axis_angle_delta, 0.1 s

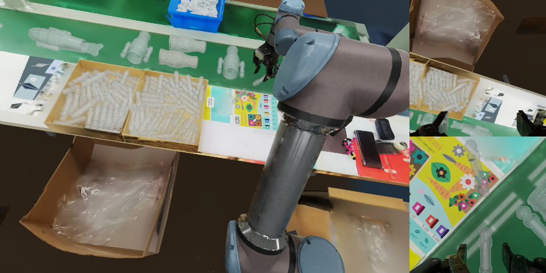R 703 -466 58, 0 0 -100, 90 44 0, 50. L 377 370 423, 49 1 -87, -2 100 0, 88. Camera 75 2 757, 45 -19 -87, -21 -97 11

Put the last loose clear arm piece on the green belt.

right position: -0.2 0.3 0.5; gripper: 5.0
left gripper: 8.8
